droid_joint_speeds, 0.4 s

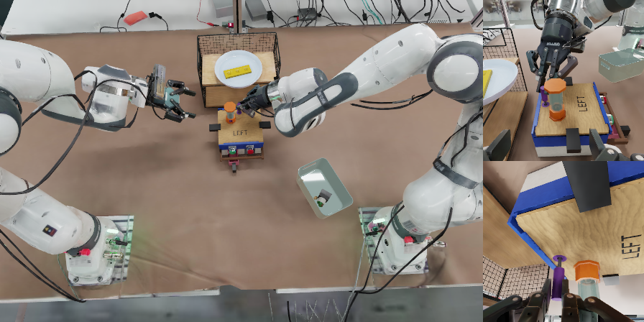R joints 1 35 48 -130 7 196 134, 445 4 146, 22 68 -70, -95 30 0, 14. L joints -31 3 8 -142 -94 128 142, 412 164 203, 3 -88 -47, -100 -2 -2, 83. Camera -185 17 1055, 40 -1 -91, -4 -100 -1

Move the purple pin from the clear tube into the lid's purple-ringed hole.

[0.03, 0.07, -0.04, 0.02, -0.02, 0.05, -0.02, 1.00, 0.00, 0.00, 0.00, 0.00, 0.00, 0.00, 0.00, 0.00]
